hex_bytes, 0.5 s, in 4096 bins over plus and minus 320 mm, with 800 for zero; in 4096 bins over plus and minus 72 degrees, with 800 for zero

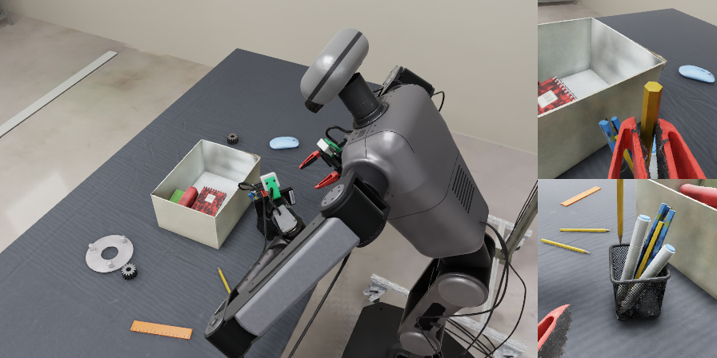R 129 953 1013, -83 37 -42, -46 0 89, 89. L -9 911 910, -31 26 91, 93 -13 35, 6. Camera 1127, 0 69 72, 100 0 0

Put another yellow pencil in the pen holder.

80080080080080080000163E7F687B803800804FFF
